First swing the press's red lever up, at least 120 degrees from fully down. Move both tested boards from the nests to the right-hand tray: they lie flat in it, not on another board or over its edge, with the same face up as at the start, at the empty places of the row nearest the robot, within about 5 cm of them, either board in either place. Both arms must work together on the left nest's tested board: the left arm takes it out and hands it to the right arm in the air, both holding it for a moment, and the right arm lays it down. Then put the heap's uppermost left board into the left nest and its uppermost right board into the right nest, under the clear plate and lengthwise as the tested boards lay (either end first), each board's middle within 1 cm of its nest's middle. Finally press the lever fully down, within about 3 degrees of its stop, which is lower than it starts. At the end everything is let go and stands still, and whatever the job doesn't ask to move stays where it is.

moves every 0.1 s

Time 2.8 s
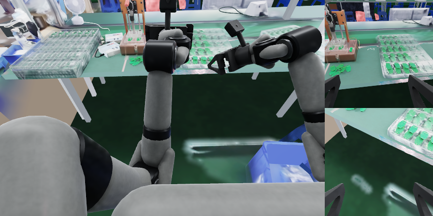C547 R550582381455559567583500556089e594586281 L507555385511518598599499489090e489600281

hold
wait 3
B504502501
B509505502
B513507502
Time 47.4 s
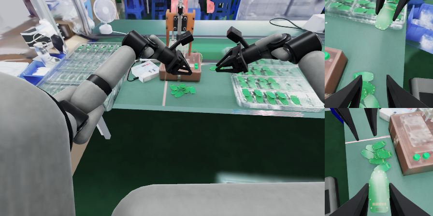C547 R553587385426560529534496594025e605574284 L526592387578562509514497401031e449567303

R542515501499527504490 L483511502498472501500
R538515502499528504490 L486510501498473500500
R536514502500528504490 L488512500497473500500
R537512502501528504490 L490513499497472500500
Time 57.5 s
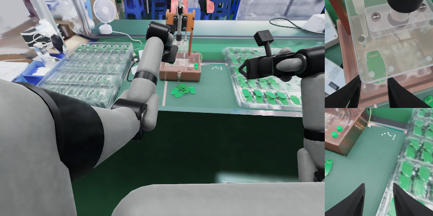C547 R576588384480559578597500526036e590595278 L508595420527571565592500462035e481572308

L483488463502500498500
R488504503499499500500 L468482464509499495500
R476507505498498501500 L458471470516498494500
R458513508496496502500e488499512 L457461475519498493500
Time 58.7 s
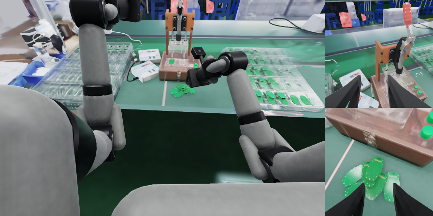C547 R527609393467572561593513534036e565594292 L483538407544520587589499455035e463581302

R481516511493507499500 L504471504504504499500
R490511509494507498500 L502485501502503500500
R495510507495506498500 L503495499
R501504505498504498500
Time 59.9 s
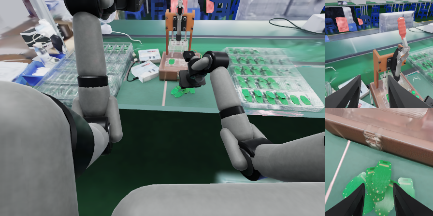C547 R523614396475578557596512525036e554591296 L484532408547518586588500452035e462577304

hold
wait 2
R500502502
R500504504
R499504506501500501500
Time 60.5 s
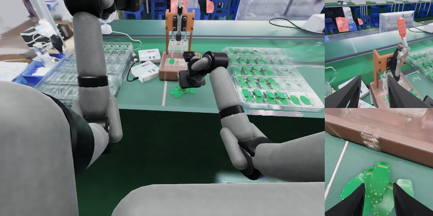C547 R523615397475578557596512525036e554591297 L484532408547517586588500452035e462577304

R499504506
R499505505e493501499
R500506504e491502498
R495507502
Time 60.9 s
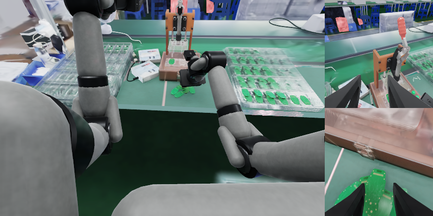C547 R523616400476577559596511525036e553590297 L484532408547517586588500452035e462577304

R494511500
R497508499
R497504498
R498502499
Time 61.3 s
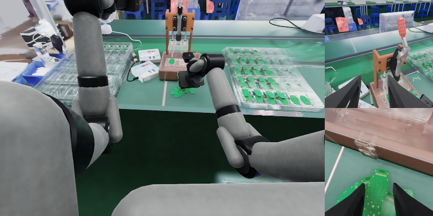C547 R523618400475577558596512525036e552590297 L484532408547517586588500452035e462577304

R498503499
R498502499
R498502499
R498501499
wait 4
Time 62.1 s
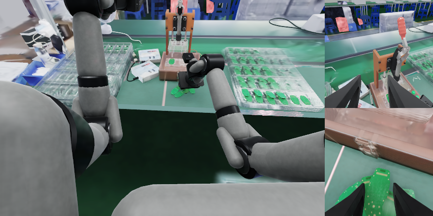C547 R522618400475577558596513525036e552590297 L484532408547517586588500452035e462577304

R500500500501501500482
R500500500501501500482
R501501499500500500491
R501501499499500500492
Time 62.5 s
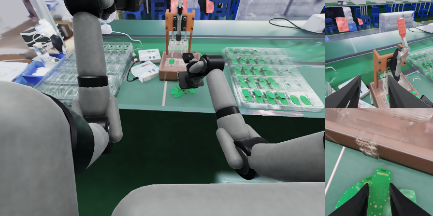C547 R522618400475577559596513524027e552591296 L484532408547517586588500452035e462577304

R501501500499500500492
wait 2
R500494499
R500486499501500499490
R500476495505502498490
R499468493511504498490
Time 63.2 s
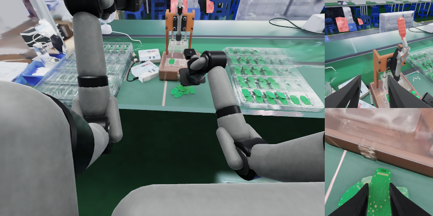C547 R523611400478574564597510523026e551592295 L484532408548517586588500452035e462577304

R494462488515505497490
R496463485517507496490
R498465500516507496490e481509486
R498470515514506497490e479499497
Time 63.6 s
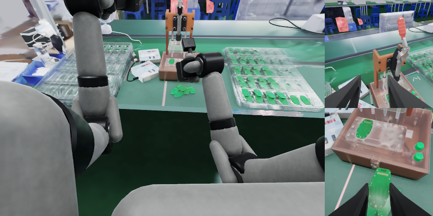C547 R523597398489559580599498515026e546596290 L484532408548517586588500452035e462577304

R498484529506503500490
R499496536500500501490
R506497534498500501490
R503490527
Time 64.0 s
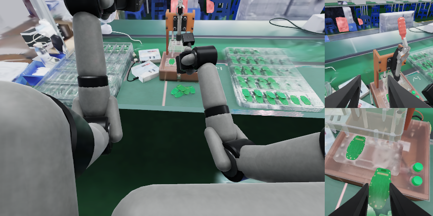C547 R523597409490559580599499514026e543590296 L484532408548517586588500452035e462577304

R498490515e491488509
R499494505e491495502
R499496501
hold
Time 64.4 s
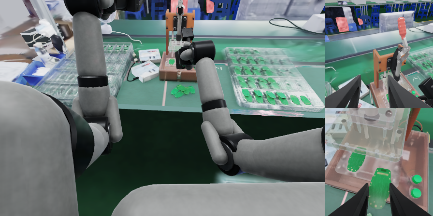C547 R523595412490558581599498514026e541588298 L484532408548517586588500452035e462577304

hold
hold
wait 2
R501504509500501500490
R502508518500502501490
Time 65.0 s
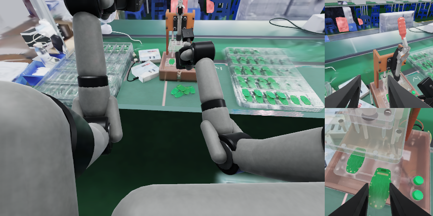C547 R523597414489559580599500513026e541586298 L484532408548517586588500452035e462577304

R503510522499503500490
R501501523
R499498516
R501500509
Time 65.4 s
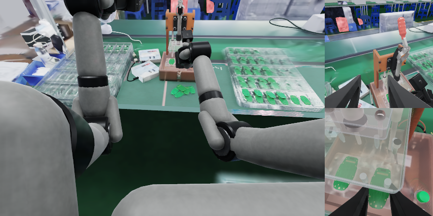C547 R523600421491559580599500511026e539581302 L484532408548517586588500452035e462577304

R501501507
R502503506
R502502504
R501499502
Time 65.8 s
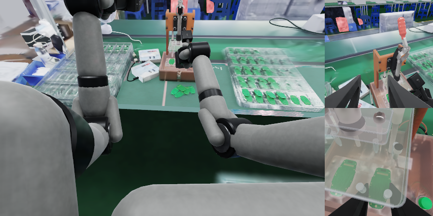C547 R523601423491559580599500511026e539580303 L484532408548517586588500452035e462577304

R502499501
R502499501
R502499501
R502499501
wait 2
R501499500500501500514 L500500500500500500507
R501499500500501500512 L500500500500500500507
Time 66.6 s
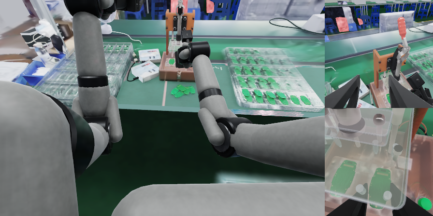C547 R523601423491559580599500511033e539579304 L484532408548517586588500452039e462577304

R501500500500501500508 L500500500500500500505
hold
hold
hold
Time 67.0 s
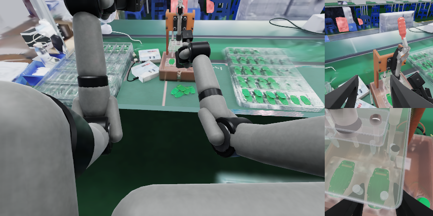C547 R524601423492559580599500511037e539580303 L484532408548517586588500452041e462577304

R500494492
R501487485
R505485468501498500500 L511497506501496499500
R511489454 L523494513502492499500
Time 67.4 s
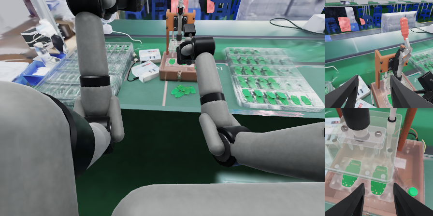C547 R525591415491556583599500510037e541586299 L485532410544517588589500455041e465577305

R529493446502495500500 L542489521503488499500
R541490445504492501500 L552483525505485498500
R543487451505492500500 L558481527506484498500
R537488457504492500500 L558481528505483497500
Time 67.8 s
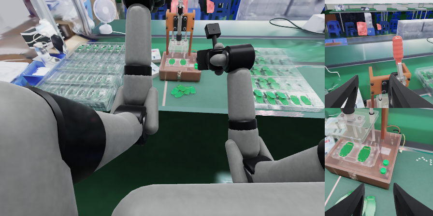C547 R539584397484550585598501518037e554598288 L502529419527513595596501472041e483573308

R525493469503494499500 L545485529504487498500
R518496477502496499500 L536486528503492499500
R506502487499496500500 L519490529502494499500
R502503494 L508495531501495499500
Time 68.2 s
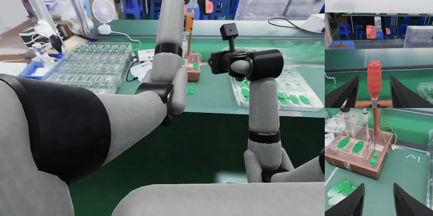C547 R547581388480546586597499523037e564602282 L517527434514509599599499486041e498558311

R497503498 L505495526
R497503498 L506493520e498462506
R497504498 L504491510e496477504
R497503498 L499492502
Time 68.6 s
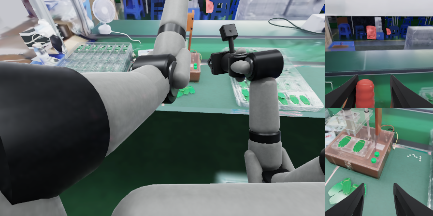C547 R547582388479547586597499524037e564602282 L521526440515509599599500485041e498546313

R498502499 L494495500
R498501499 L495500500
L496500500
L496499500
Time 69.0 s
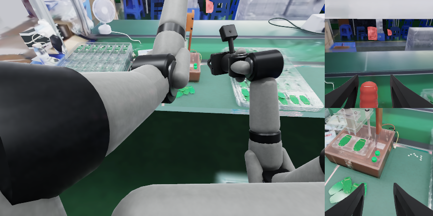C547 R547582388479547585597500525037e565602282 L520525440513508599599500487041e498546313

L498499500
hold
hold
hold
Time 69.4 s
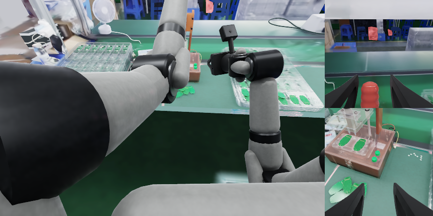C547 R547582388478547585597500525037e565602282 L520525440513508599599500487041e498546313

L497501501500500500474
L495502501500500500474
L496502501500500500485
hold
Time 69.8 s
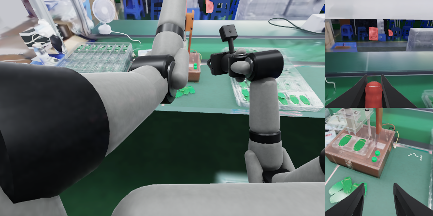C547 R547582388478547585597500525037e565602282 L519525441512508599599499488018e498547313

L500500496
L499499491
L497497486498501501507
L497498484
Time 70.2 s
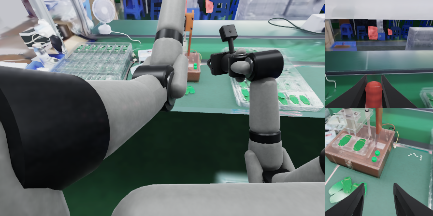C547 R547582388478547585597500525037e565602282 L518524436513509599599499487018e497552313

L496500481498500501500
L496502478497500501500
L496505475497499501500
L495508474497499500500
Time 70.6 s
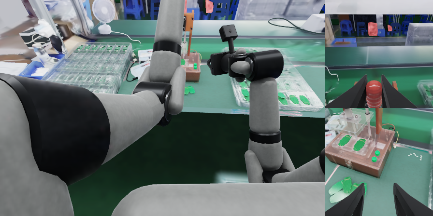C547 R547582388478547585597500525037e565602282 L517524428513512598599500487018e496560311

L495513475
L495516475
L495521477502499501500
L495524479504499500500
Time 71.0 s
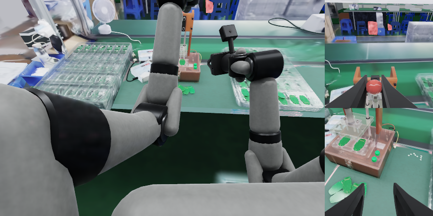C547 R547582388478547585597500525037e565602282 L516530417513512598599499487018e494573306

L496529484507500499500
L496531487510500499500e499541472
L497533491511499499500e502538470
L497535495512499498500
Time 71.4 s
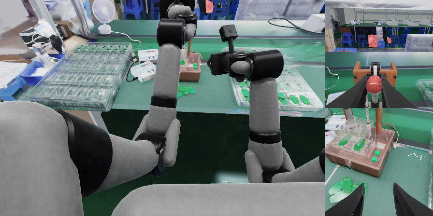C547 R547582388478547585597500525037e565602282 L515539412513494599599498487018e493588297

L498533499512500499500
L499537501510500500500
L499535505507499501500e505514483
L499537507505499501500e509510486
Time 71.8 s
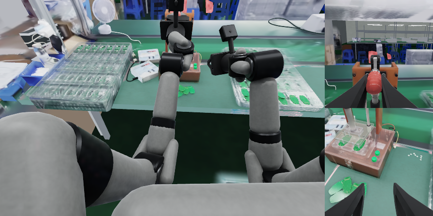C547 R547582388478547585597500525037e565602282 L515549411513477596599499487018e492595289

L499529508505500500500
L498518506505500499500
L498512504
L498509503
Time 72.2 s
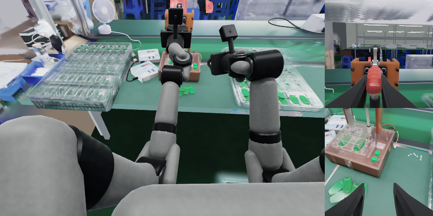C547 R547582388478547585597500525037e565602282 L515553413513470595599499486018e493597288

L498507502
L498507502
L498506502
L498504501
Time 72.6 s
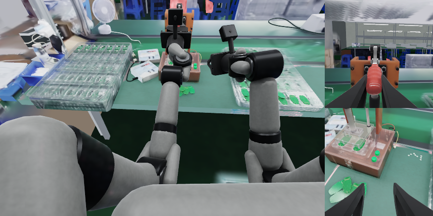C547 R547582388478547585597500525037e565602282 L515554413513471595599498486018e493596288

L498503501
L499502501
L499502501
hold
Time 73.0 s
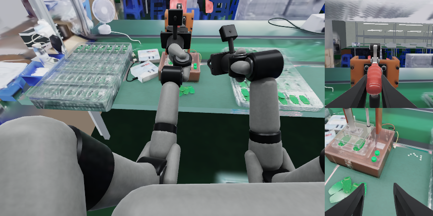C547 R547582388478547585597500525037e565602282 L515555413513471595599499486018e493596288

hold
hold
L499500500500499501524
L499500500500499501524
L502498499501500500515
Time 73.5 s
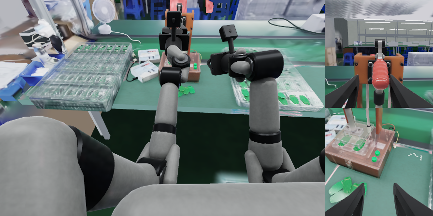C547 R547582388478547585597500525037e565602282 L513557414511473596599499488040e493597287

L505493498
L505494499
L503495499
L503497499
L500498486500501500500
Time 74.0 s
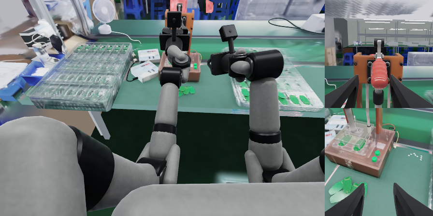C547 R547582388478547585597500525037e565602282 L514556413512472595599499488041e493598286

L495500473499501500500
L481501463494503501500
L472506460488506503500
L469498463486508503500
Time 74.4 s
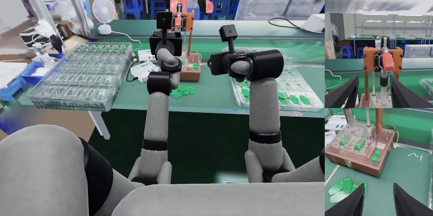C547 R547582388478547585597500525037e565602282 L506556399517483597599500483041e488604278

L470495469485509503500e482506493
L474496479488507502500
L481494485492505502500
L495497493496504501500
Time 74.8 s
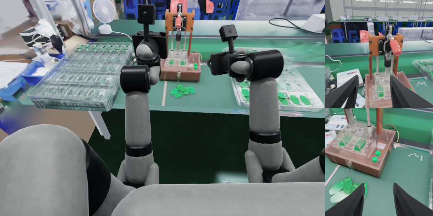C547 R547582388478547585597500525037e565602282 L497556391525500597597499475041e483605277

L498496498
L501497500
L501497499
L501497499
L501498500
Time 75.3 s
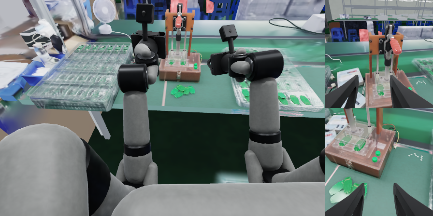C547 R547582388478547585597500525037e565602282 L497555390525501597597499475041e482605277

hold
hold
hold
hold
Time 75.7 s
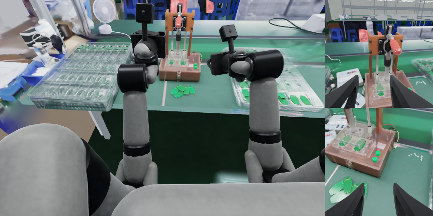C547 R547582388478547585597500525037e565602282 L497555391526500597597499474041e482605277

hold
hold
hold
hold
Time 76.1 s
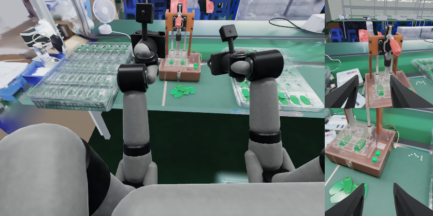C547 R547582388478547585597500525037e565602282 L497555391526500597597499474041e482605277

hold
hold
hold
hold
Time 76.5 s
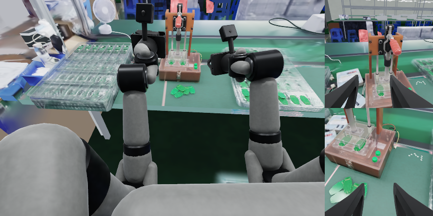C547 R547582388478547585597500525037e565602282 L497555391526500597597499474041e482605277

hold
hold
hold
hold
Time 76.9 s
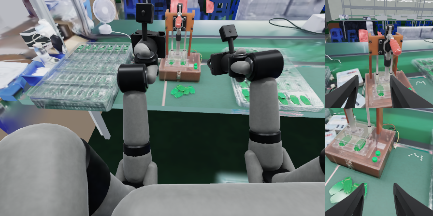C547 R547582388478547585597500525037e565602282 L497555391526500597597499474041e482605277

done
